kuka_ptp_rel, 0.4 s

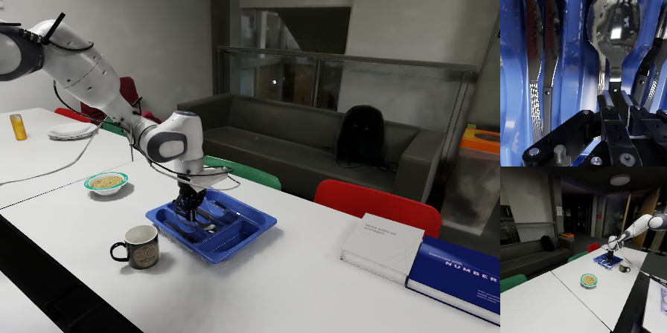R joints -20 37 2 -105 -2 141 -104, 604 -205 50, -3 -1 -100, -100 3 3, 12. Camera -8 -841 624, 76 51 -41, 57 -82 2

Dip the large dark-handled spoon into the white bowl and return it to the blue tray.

PTP_REL {A1 -0.02, A2 0.86, A3 0.01, A4 -0.07, A5 -0.07, A6 0.98, A7 -0.01}
GRIP(0.0)
